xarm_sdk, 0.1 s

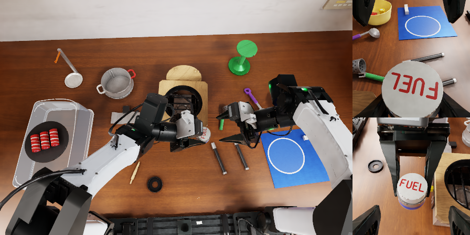R 263 -113 192, -1 86 -50, 100 1 0, 66. L 260 -55 140, -1 -90 -44, -100 0 1, 44. Camera 67 26 796, 36 -1 -93, -4 -100 0
right.set_servo_cartesian([263.3, -113.3, 192.4, -180.0, -59.9, 90.5])
right.set_gripper_position(583)
left.set_servo_cartesian([260.2, -54.8, 140.3, 178.0, -64.1, -88.2])
left.set_gripper_position(391)

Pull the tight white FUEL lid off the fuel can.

right.set_servo_cartesian([254.2, -100.0, 184.1, -175.1, -59.9, 86.3])
right.set_gripper_position(587)
left.set_servo_cartesian([260.1, -54.9, 140.4, 178.1, -64.1, -88.3])
left.set_gripper_position(0)
